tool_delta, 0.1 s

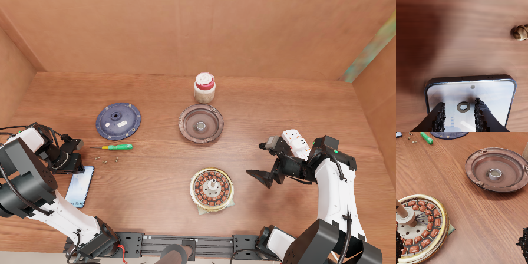R 193 636 255, -76 50 42, 49 1 87, 97. L -445 802 270, 12 99 -3, 99 -12 -3, 23. Camera 825, 1 88 48, 100 -1 0

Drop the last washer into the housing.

R500500500500500500501 L501503505499499500498
